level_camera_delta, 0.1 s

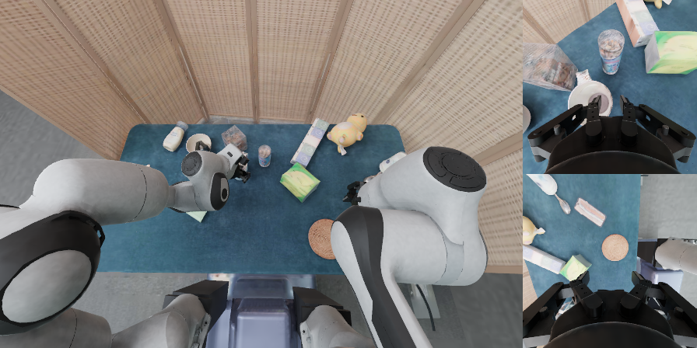R 234 552 104, 0 100 0, -5 0 -100, 85. L -84 776 340, 34 88 32, 70 -1 -71, 38. Camera 869, -1 92 39, 100 1 0

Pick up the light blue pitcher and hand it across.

L502499504501499500501
